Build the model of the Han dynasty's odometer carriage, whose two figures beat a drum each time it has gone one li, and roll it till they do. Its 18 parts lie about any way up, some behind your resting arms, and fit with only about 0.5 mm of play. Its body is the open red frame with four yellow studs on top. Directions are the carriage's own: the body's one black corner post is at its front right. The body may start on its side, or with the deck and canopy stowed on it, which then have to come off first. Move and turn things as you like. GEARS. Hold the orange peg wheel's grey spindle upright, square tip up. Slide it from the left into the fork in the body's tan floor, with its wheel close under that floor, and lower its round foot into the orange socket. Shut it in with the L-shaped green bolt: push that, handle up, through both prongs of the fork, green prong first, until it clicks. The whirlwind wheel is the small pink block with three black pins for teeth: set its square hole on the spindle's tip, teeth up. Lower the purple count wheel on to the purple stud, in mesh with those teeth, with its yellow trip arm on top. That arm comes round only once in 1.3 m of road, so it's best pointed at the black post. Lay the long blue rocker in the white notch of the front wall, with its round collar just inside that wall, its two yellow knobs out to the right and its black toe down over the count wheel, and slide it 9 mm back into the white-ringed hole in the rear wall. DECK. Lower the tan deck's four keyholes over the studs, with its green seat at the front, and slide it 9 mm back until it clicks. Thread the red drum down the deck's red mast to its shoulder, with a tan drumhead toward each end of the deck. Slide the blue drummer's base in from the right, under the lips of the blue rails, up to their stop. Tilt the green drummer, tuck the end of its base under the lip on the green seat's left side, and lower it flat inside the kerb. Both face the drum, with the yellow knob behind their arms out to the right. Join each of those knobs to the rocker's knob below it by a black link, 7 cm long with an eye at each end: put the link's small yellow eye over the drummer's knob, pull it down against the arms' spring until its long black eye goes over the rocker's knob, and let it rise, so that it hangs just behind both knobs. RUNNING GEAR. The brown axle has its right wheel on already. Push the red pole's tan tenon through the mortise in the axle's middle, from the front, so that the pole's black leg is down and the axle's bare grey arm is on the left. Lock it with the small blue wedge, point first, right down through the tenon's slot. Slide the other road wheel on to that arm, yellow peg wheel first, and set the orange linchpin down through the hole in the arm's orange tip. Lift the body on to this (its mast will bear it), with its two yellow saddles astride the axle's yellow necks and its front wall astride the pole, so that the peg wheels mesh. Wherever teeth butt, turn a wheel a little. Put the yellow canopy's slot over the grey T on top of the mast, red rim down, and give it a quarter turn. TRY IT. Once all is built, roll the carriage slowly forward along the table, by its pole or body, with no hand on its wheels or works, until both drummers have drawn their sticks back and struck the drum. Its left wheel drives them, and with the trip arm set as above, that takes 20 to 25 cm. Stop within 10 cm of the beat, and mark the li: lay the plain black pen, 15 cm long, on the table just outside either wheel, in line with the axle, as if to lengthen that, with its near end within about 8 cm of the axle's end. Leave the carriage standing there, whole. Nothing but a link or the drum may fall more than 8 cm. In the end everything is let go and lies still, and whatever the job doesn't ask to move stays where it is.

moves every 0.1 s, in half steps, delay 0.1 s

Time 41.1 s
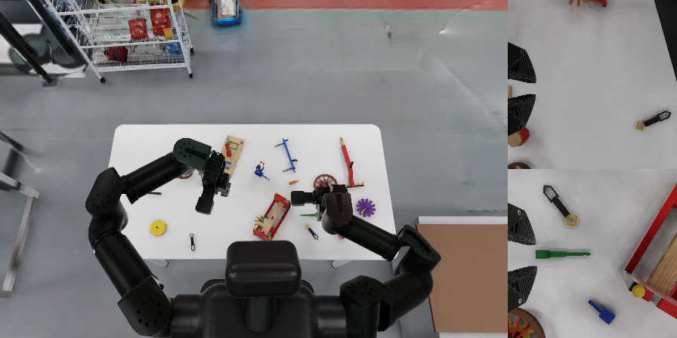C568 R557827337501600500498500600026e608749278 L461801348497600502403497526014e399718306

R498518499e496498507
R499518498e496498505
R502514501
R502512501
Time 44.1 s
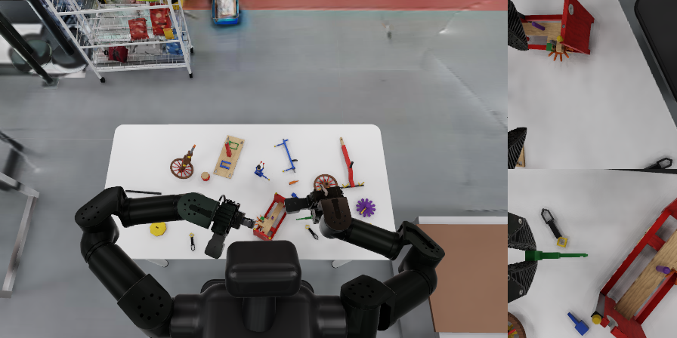C568 R549818330501600499483501599011e610745280 L480799325511596527408499539085e391726298

R459466478502476501490e498474529 L541530443510510495500
R457468483500476500490 L543534444510508493500
R456472487500474500490 L545538444510508493500
R455474489502474501490 L541538445508508494500
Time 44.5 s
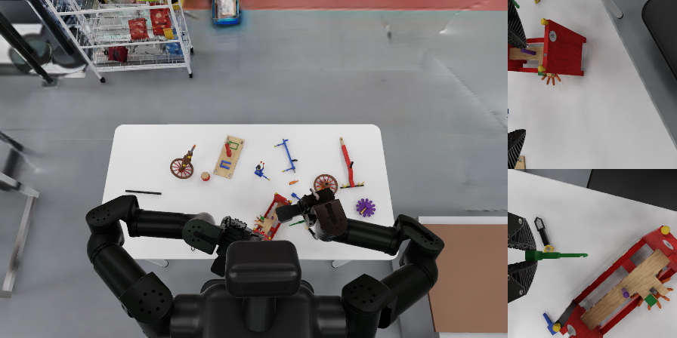C568 R541812326501600499467501594011e609741285 L489804316517592536410500544087e394734297

R452474494502472501490e483478539 L541542451510510493500
R442472500502466501490e475472549 L541550458512510493500
R462480504502478499490 L526538466503506497500
R464484510500478500490 L515532484499502498500e512530489
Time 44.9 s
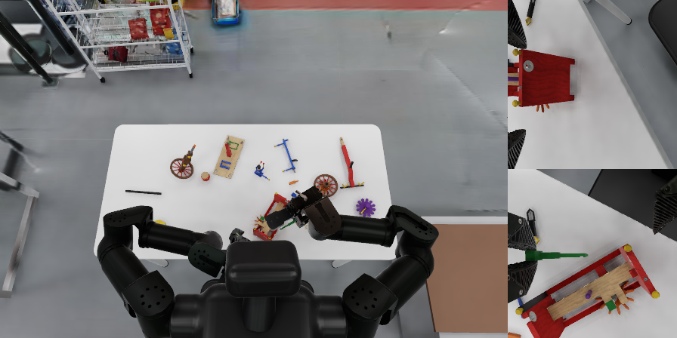C568 R531807325501600500449501586011e605738292 L496812309524587543413500549087e398744295

R454484516500470500490 L516532502502502499500e510526488
R443484533502466501490e466474546 L511524499
R444490542502464501490e461468549 L507508498
R453500555502466499490
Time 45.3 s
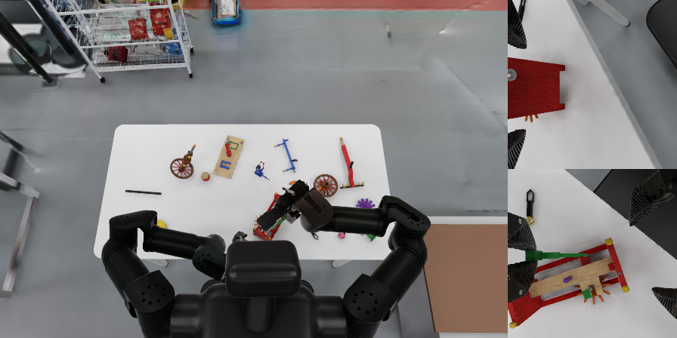C568 R521804328501600500431501572011e599735299 L499817308525587543414500550087e399748293

R456510558500468500490
R472510540500480500490
R482524541502486501490
R481538544502482501490e471492521
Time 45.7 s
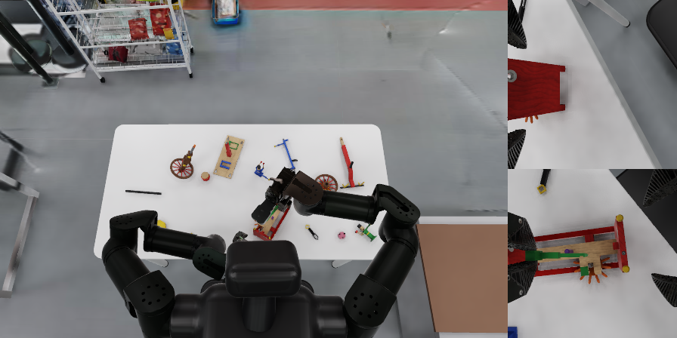C568 R513807339500600501417500556012e592733305 L499817308525587543414500551087e400748293

R483542543501482498490e469492522
R493536531501490498490
R497536518
R499532510
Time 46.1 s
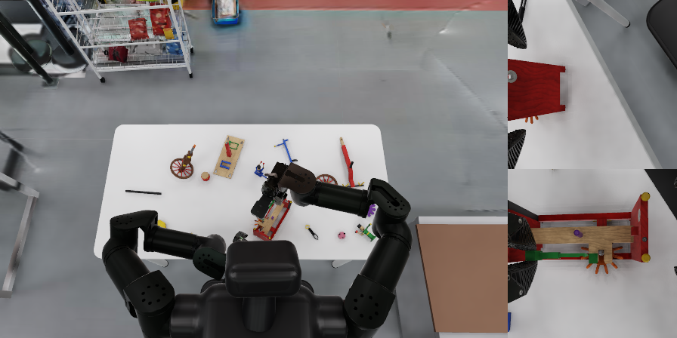C568 R511814345501600501413500550012e588732308 L499817308525587543414500551087e400748293

R498528506
R499520504
R499518502
R500516500
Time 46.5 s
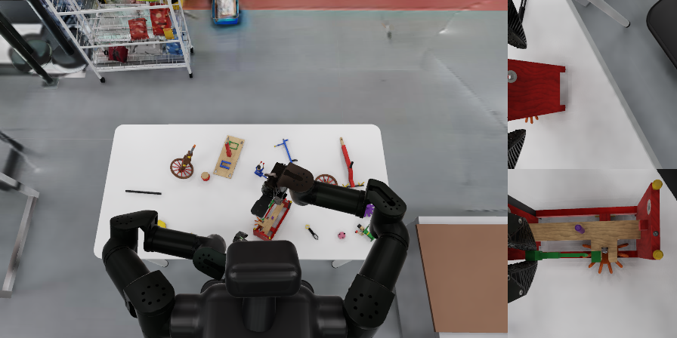C568 R511819346501600501413500550012e587734308 L499817308525587543414500551087e400748293

R500516500
R500516500
R498516499
R498512499
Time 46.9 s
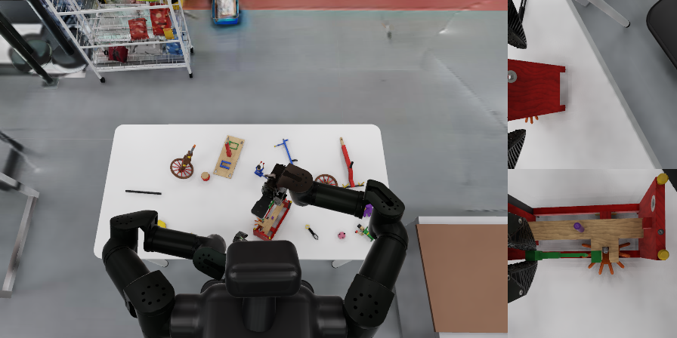C568 R512822346501600501414500550012e586735308 L499817308525587543414500551087e400748293

R498506499
hold
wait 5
L502514507
L506530514
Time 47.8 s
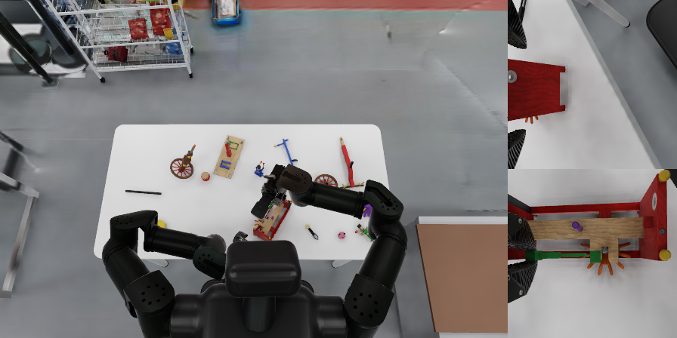C568 R511823346501600501413500550012e586736308 L499818308525587543414500551087e400748293

L509538519
L508536517
L506530514
L504518507
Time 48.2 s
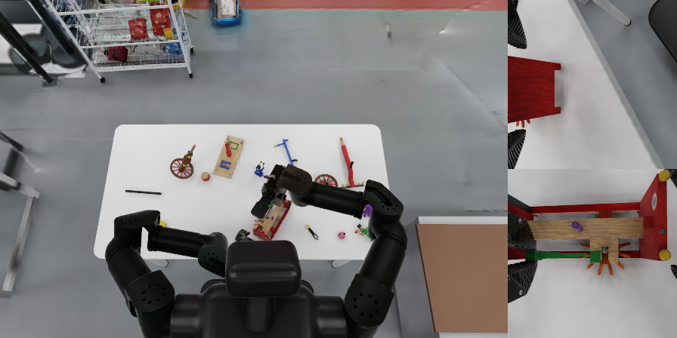C568 R511823346501600501413500550012e586736308 L501824312525587543414500550087e402750294

L504514507
L504514507
L502514507
L503514505
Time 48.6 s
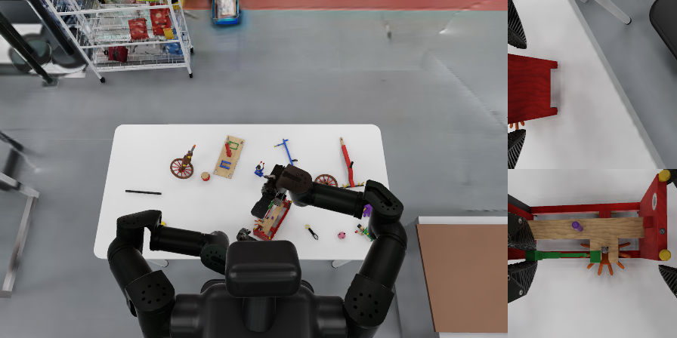C568 R511823346501600501413500550012e586736308 L502827313525587543414500550087e403751294

L503510503
L503510505
L505512506
L503510505
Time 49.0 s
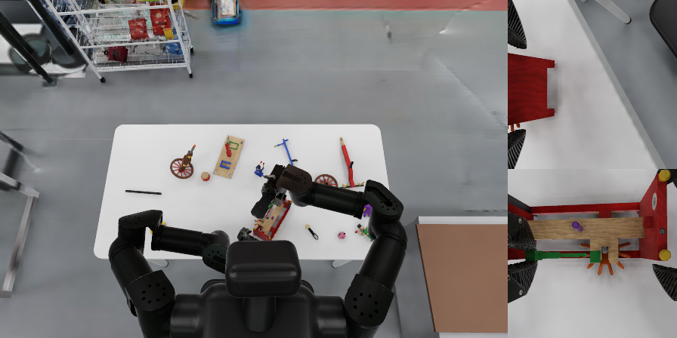C568 R511823346501600501413500550012e586736308 L502829314525587543414500551087e404751294

L502504501501500498489
L502500501501500498489
L500500500500500500491
hold
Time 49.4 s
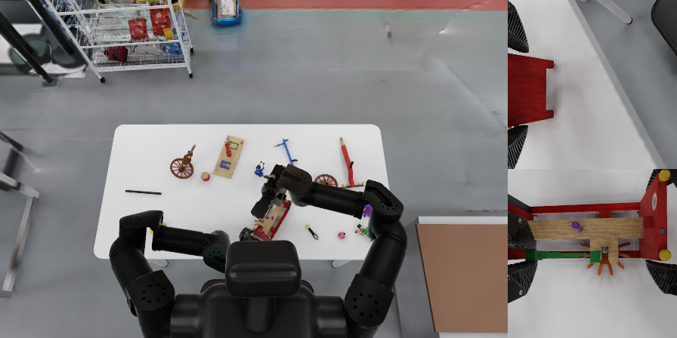C568 R511823346501600501413500550012e586736308 L503830315526587543414500551079e404752294

hold
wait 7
L500500500500500500495
L500500500500500500495
hold
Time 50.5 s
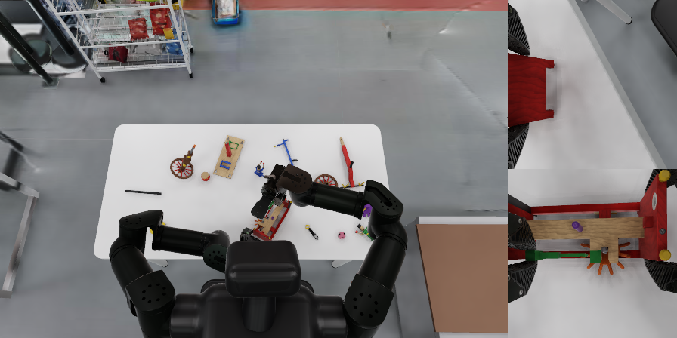C568 R511823346501600501413500550012e586736308 L503830315525587543414500550074e404752294

hold
hold
hold
L500500500500500500460
L500500500500500500460
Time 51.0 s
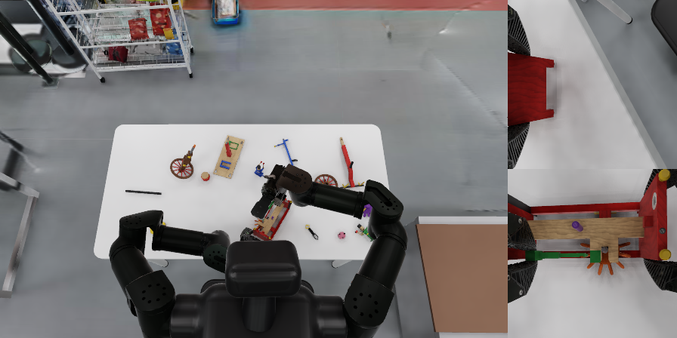C568 R511823346501600501413500550012e586736308 L503830315525587543414500550074e404752294

L500500500500500500460
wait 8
R492494500
R485488502
R482484503
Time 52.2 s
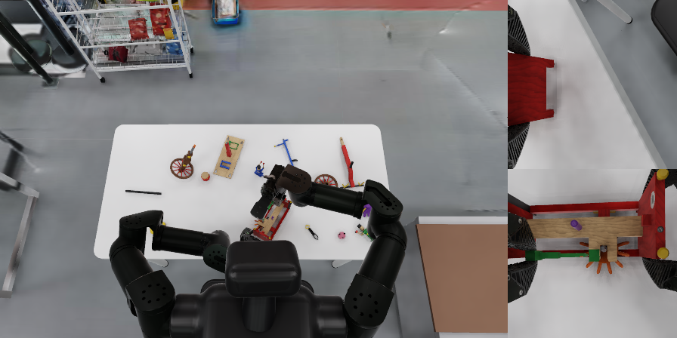C568 R510822346501600500413501550012e585736308 L503830315525587543414500550074e404752294

R482482505
R477486491
R483494479
R483498472
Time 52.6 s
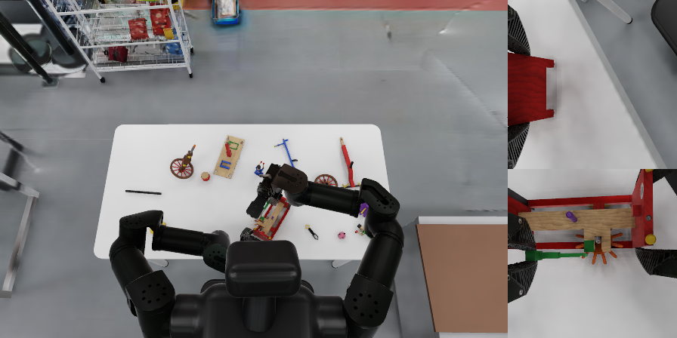C568 R507820345500600501413500550011e583736309 L503830315525587543414500550074e404752294

R484500468
R496500476
R506500485
R514502494
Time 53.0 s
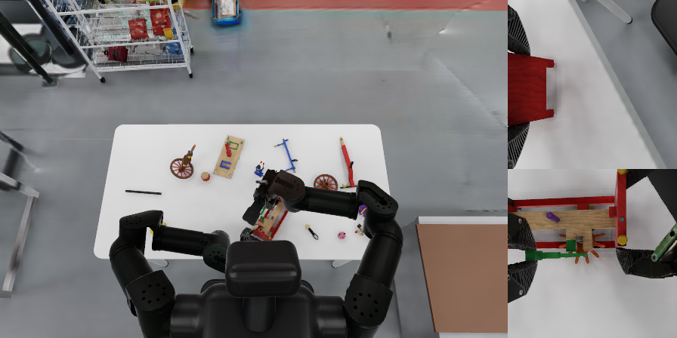C568 R505820341500600501413500550011e583736309 L503830315525587543414500550074e404752294

R517502492
R517502492
R515500492
R506500500
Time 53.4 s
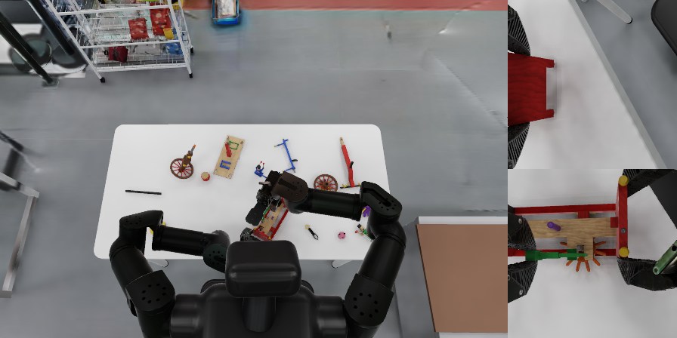C568 R507820340500600501413500550011e585736308 L503830315525587543414500550074e404752294

R500502508
R504500516
R507498519
R512498522
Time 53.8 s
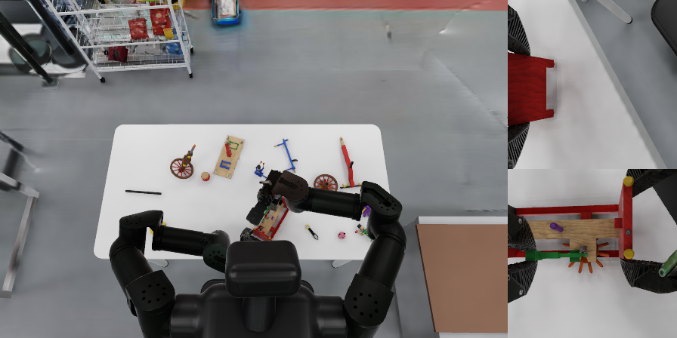C568 R508820341501600500413501549011e585736308 L503830315525587543414500550074e404752294

R514496523
R514496523
R510496522
R508496517
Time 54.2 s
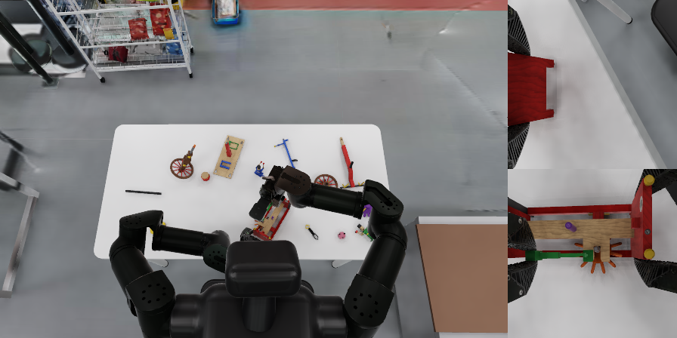C568 R510820345501600500413501549012e585735308 L503830315525587543414500550074e404752294

R506502508
R503508503
R504506501
R504510499
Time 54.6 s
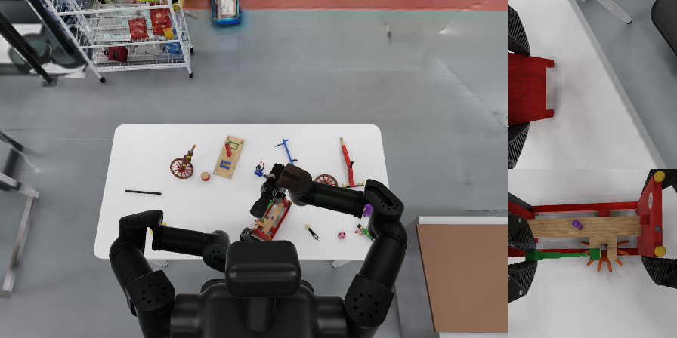C568 R511821346500600501413500550012e586735308 L503830315525587543414500550074e404752294

R504512499
R504510499
R502504499
hold
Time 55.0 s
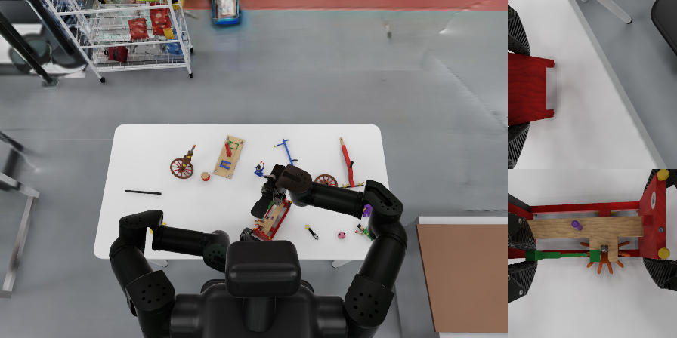C568 R511822346501600501413500550012e586736308 L503830315525587543414500550074e404752294

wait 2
R501502498498500501490
R501502498495500503490
R501500498
R499498498
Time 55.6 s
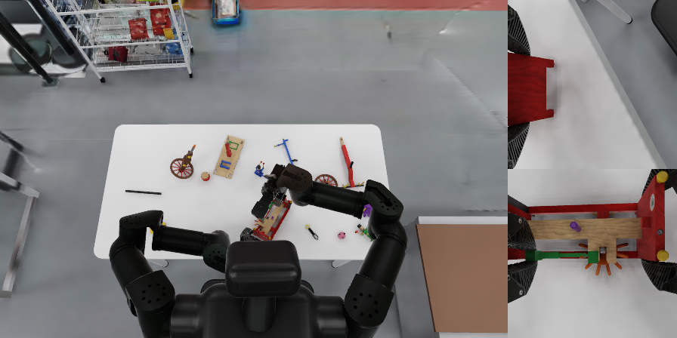C568 R511823346500600499413500550012e586736308 L503830315525587543414500550074e404752294

R495498494
R496500493
R496500493
R496500493
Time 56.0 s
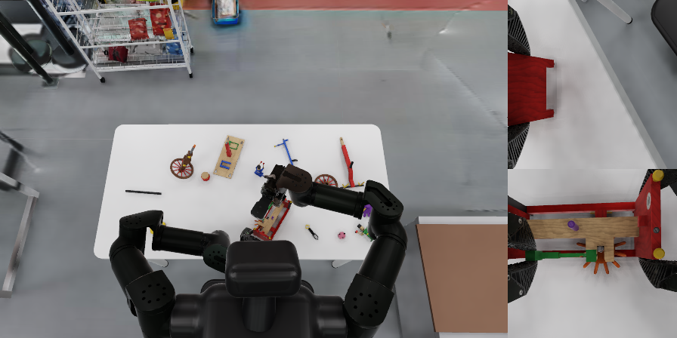C568 R511823345500600499413500550012e586736308 L503830315525587543414500550074e404752294

R495500490
R495500488
R495500490
R496500493
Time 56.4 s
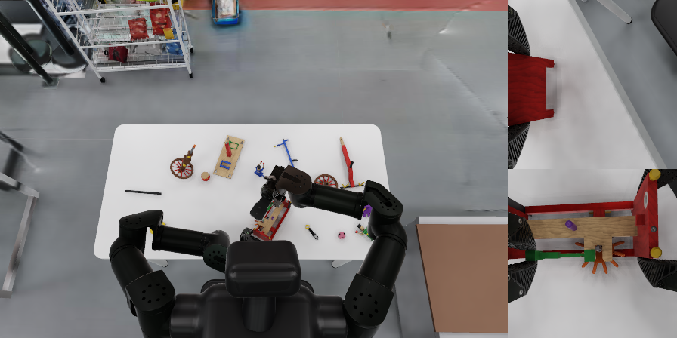C568 R510823345500600500414500551012e586736308 L503830315525587543414500550074e404752294

R496500493
R496500493
R496500493
R496500493
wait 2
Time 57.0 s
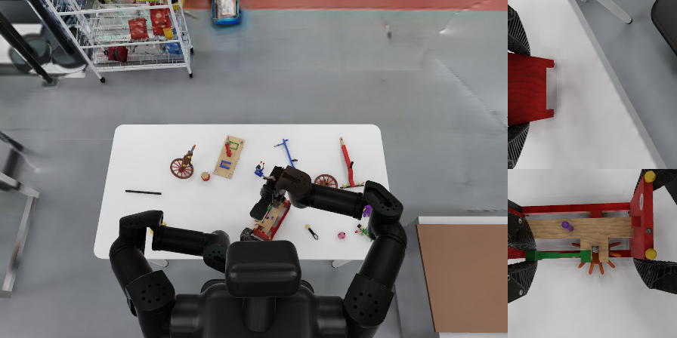C568 R510823344499600499413500550012e586736308 L503830315525587543414500550074e404752294

hold
R499500496
R500500494
R496500491
R496500491
R495500488
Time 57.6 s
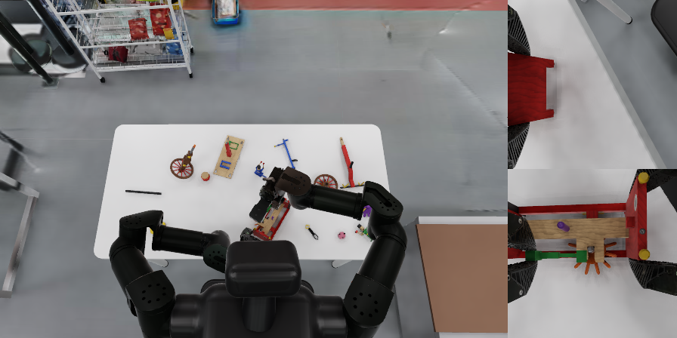C568 R509823342499600498413500550012e586736307 L503830315525587543414500550074e404752294

R495500488
R495502490
R496502491
R496502493
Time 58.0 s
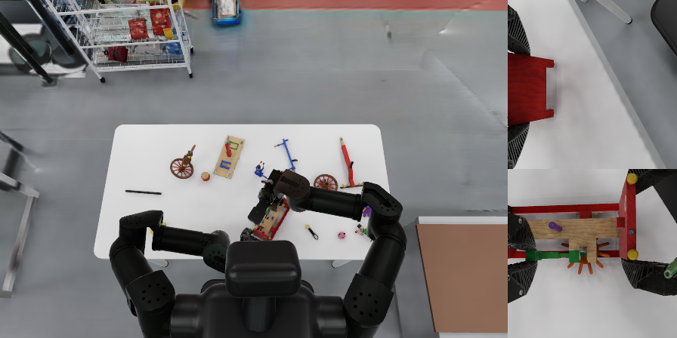C568 R508823340499600498413500550012e585737307 L503830315526587543414500551074e404752294

R499500496
R498500493
R498502493
R496502493
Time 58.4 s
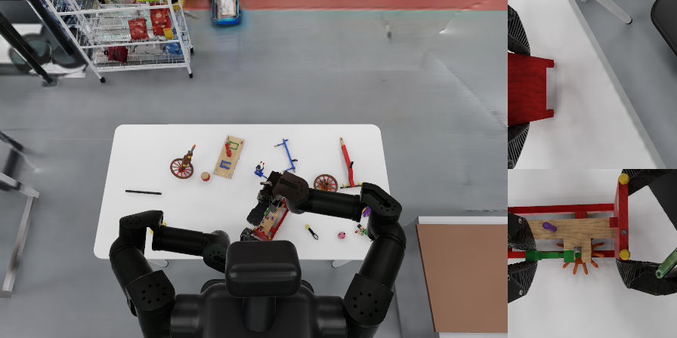C568 R507823339499600499413500550012e585737307 L503830315526587543414500551074e404752294

R496502491
R495502488
R494502486
R494502486
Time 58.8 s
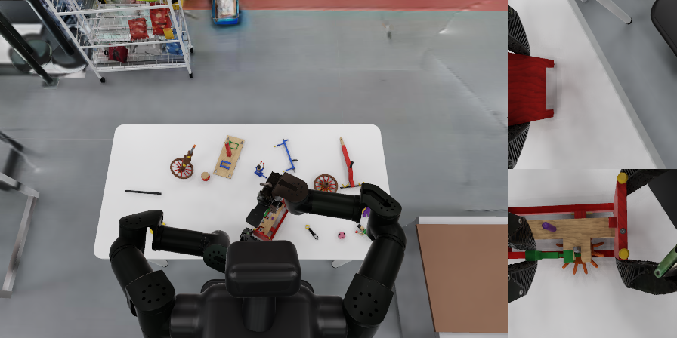C568 R507822339500600500414500551012e585738307 L503830314525587543414500551074e404752294

R493502488
R493504488
R493504488
R493504488
R493504488
R493504488
R493504488
R493504488
R493504488
R493504488
R493504488
R493504488
R496502491
R497502495500498500490
R501504498
R502504501
hold
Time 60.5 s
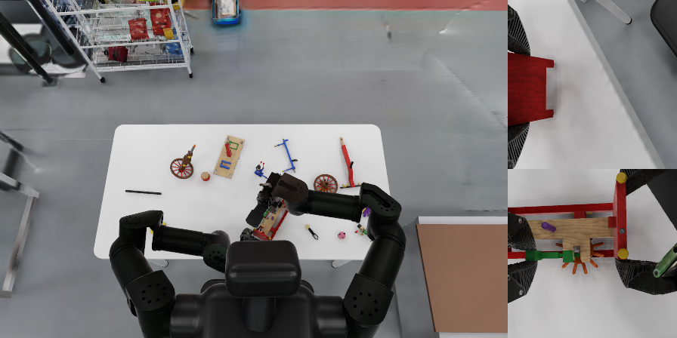C568 R507822339500600500414500550012e585738307 L503830314525587543414500551074e404752294

hold
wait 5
R503500497506498495490
R503500497510498493490
R502500494508500494490
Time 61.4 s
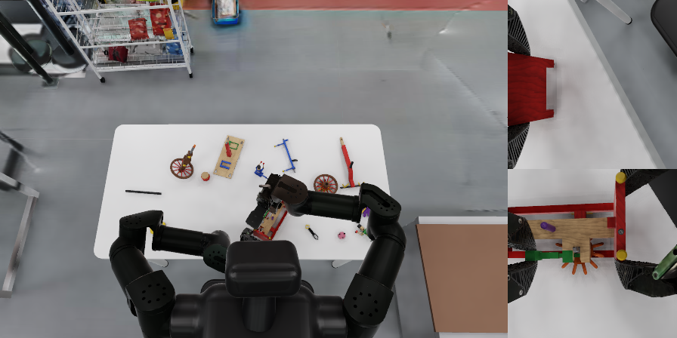C568 R507823339501600502413500550012e585738307 L503830314526587543414500551074e404752294

R499500489
R498500487
R494500484
R494500486
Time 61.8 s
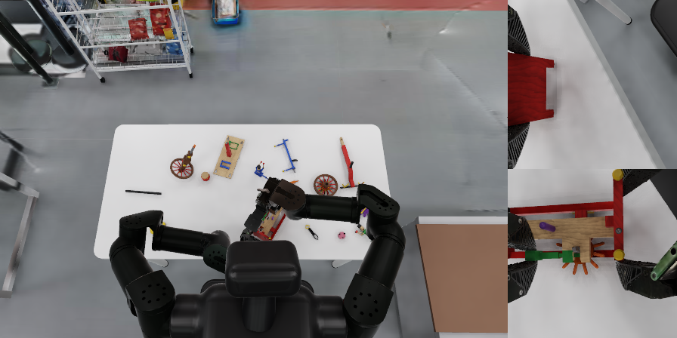C568 R507823338503600506414499551012e585738307 L503830314526587543414500551074e404752294

R496502486
R496502486
R496502486
R496502486
R496502486
R496502486
R496502486
R496502486
R496502486
R496502486
R496502486
R496502486
R496502491
R498500493
R501500498
R503500503
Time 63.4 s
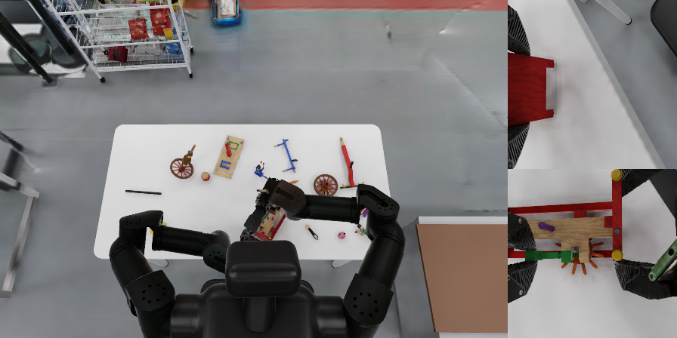C568 R507823338503600506413500550012e585738307 L503830314526587543414500551074e404752294

R503500503
R503500503
R503498503
R503498503
R503498503
R503498503
R503498503
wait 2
R504498499498500499490
R507498498496498501490
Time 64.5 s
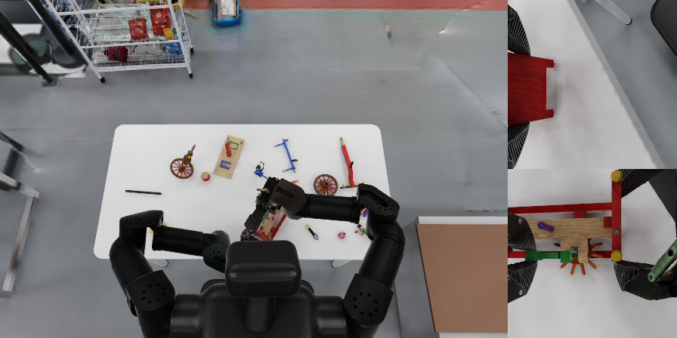C568 R507823338503600504413500549011e585738307 L503830314526587543414501551074e404752294

R506500495
R502500494
R498500491 L496502501
R497500489 L496502501
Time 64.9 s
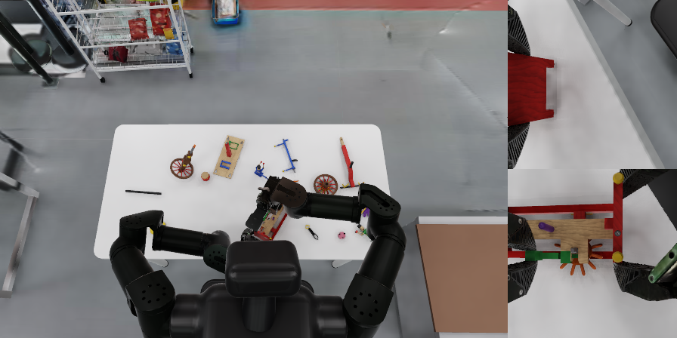C568 R508823338502600503413501549011e585737307 L503830314526587543414501551074e404752294

R496500491 L495502503
R496500493 L495502503
R496500493 L495502503
R496500493 L495502503
R496500493 L495502503
R498500493 L495502503
R498500493 L495502503
R498500493 L495502503
R498500493 L497502503
R498500493 L497500503
R498500493 L497500503
R498500493 L497502503
R498502493 L497502503
R498502493498500499514 L497500503
R498500493498500499506 L497500503
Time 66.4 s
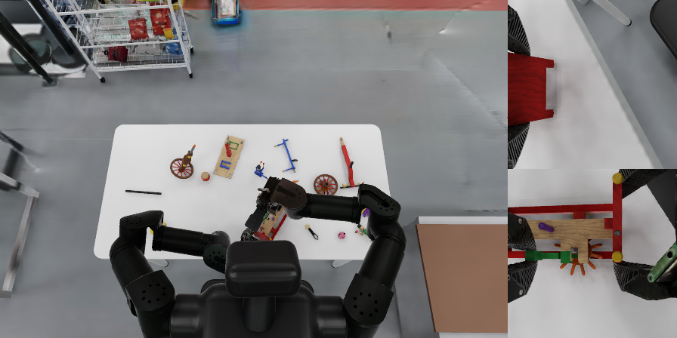C568 R508822337503600503413501549012e585738307 L503830314526587543414501551074e404752294

R497500495 L497500503
hold
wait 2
R498492499
R500484500
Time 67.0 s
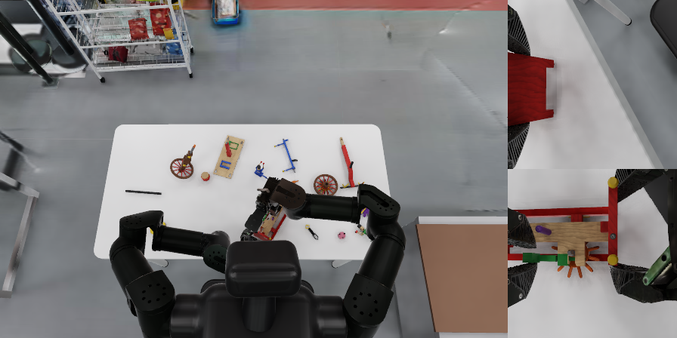C568 R507822336503600502413501549018e585737307 L503830314526587543414501551074e404752294

R499470502
R501462504
R502450507
R500444508
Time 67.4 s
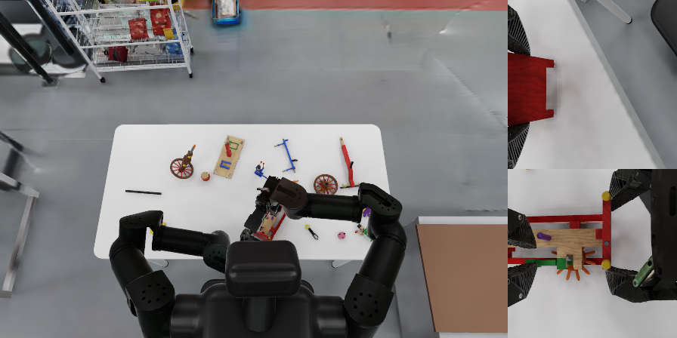C568 R507816334503600501413503549017e586736308 L503830315525587543414500550074e404752294

R497462512
R497484510
R500494506
R500494506
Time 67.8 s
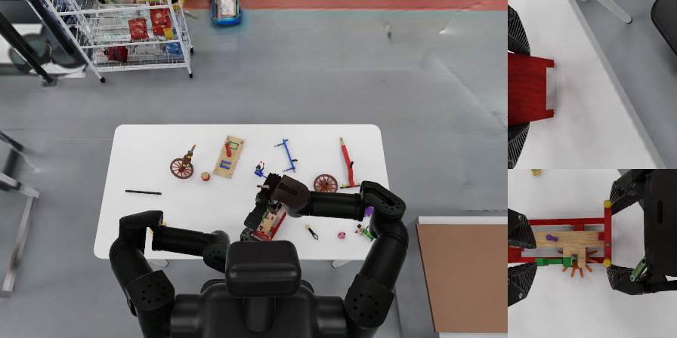C568 R507812335503600501413502549017e586734308 L503830315525587543414500550074e404752294

R500496506
R500496508
R500496506
R500496506
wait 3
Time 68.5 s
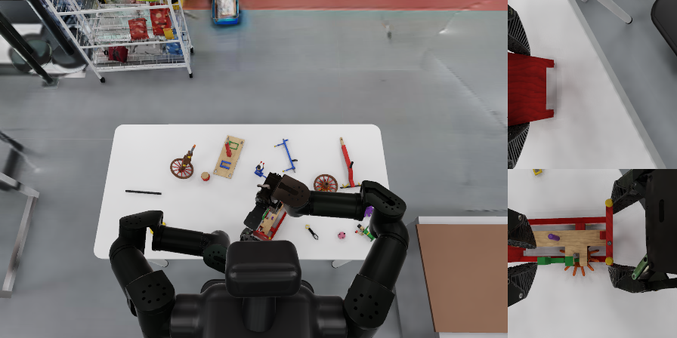C568 R507811336503600502413502549017e587733308 L503830315525587543414500550074e404752294

hold
R507480498
R512460495500502500500
R532456489500508500500
R552464484499512502500
R555474483499510502500
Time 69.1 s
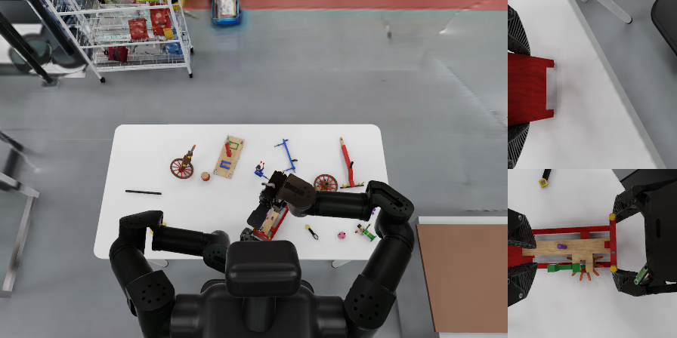C568 R512805335503600502415501552017e591731307 L503830315525587543414500550074e404752294

R557484481500510500524e551472473
R562492478500512500524e556472466
R573496479500512500519
R544500484498506501508
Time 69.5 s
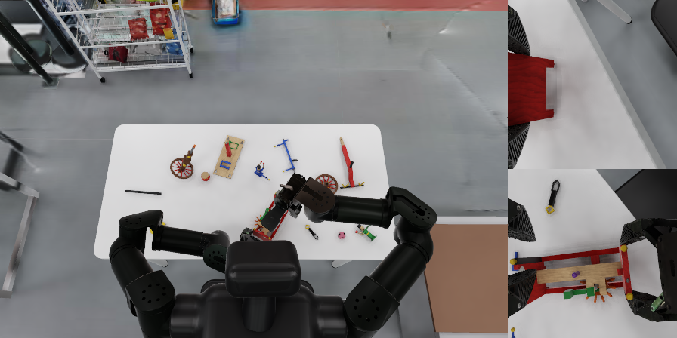C568 R525801332502600502420501560036e602726300 L503830315525587543414500550074e404752294

R542504483498506501500
R554508478498508501500
R571510477498512499500
R540506482498508499500
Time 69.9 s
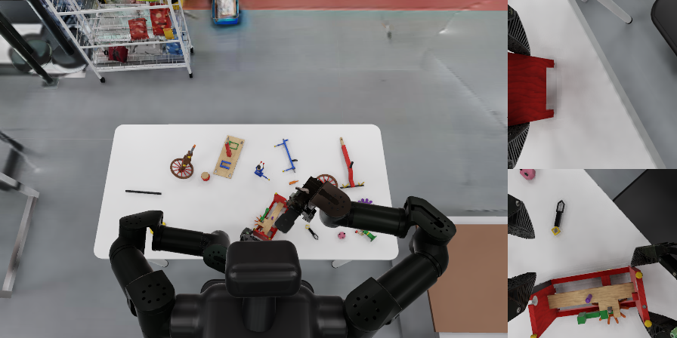C568 R536802329502600502423501564040e611724292 L503830315525587543414500550074e404752294

R540510482498506499500
R554514480499508502500
R571518477498512501500
R543512481498506499500
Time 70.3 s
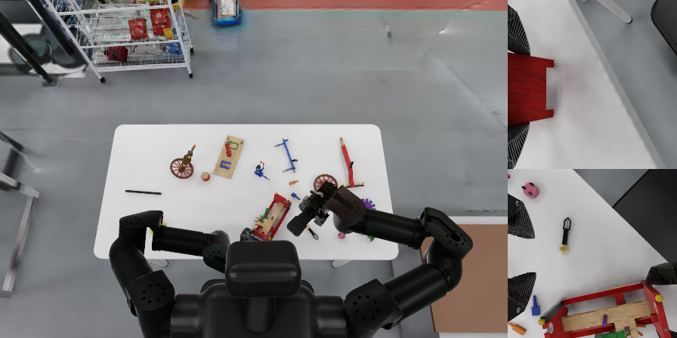C568 R546803326502600502428500569041e618722283 L503830315525587543414500550074e404752294

R541514481498506499500
R554518478498508501500
R572522475498512501500
R542516483498508499500
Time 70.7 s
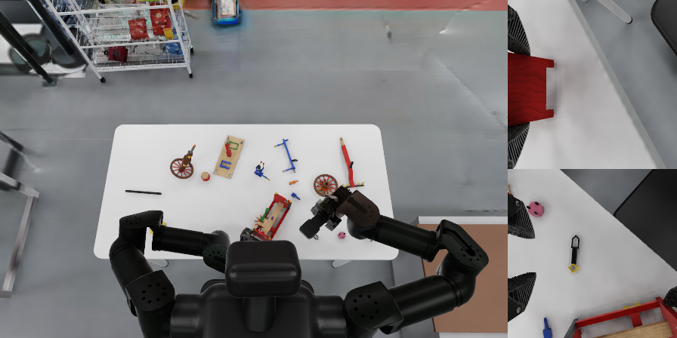C568 R559806323501600502433500574041e623719272 L503830315525587543414500550074e404752294

R541520481498508499500
R552524479498508501500
R567530476496512499500
R542520483498508499500
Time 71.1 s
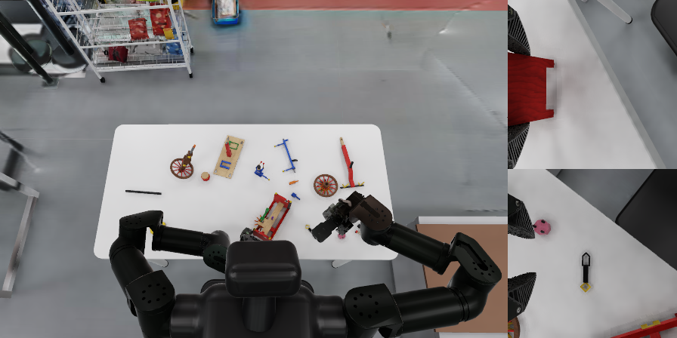C568 R567809321501600501437500577041e626717265 L503830315525587543414500550074e404752294

R532522482498506501500
R533526487498506501500
R538530484498508499500
R527524485498506499500
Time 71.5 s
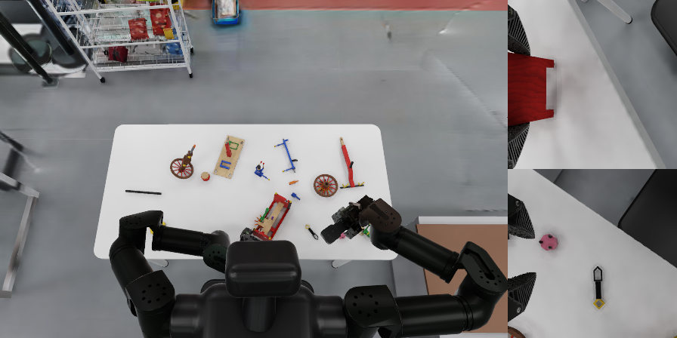C568 R575814319501600501441500580041e628715259 L503830315525587543414500550074e404752294

R520518487
R512518493
R509518492499502502500
R507518491
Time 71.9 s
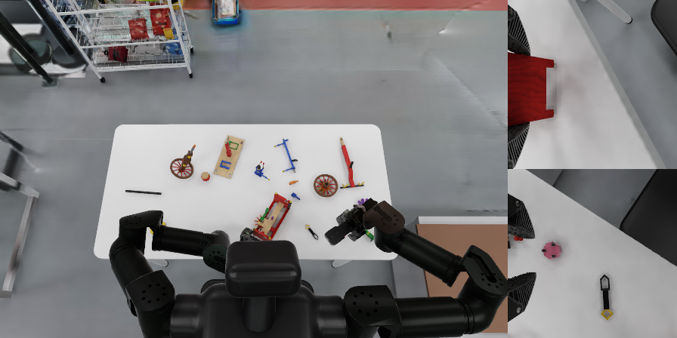C568 R579817318501600501443500582041e628715257 L503830315525587543414500550074e404752294

R507516491
R504516493
R504516493498502499500
R502516492
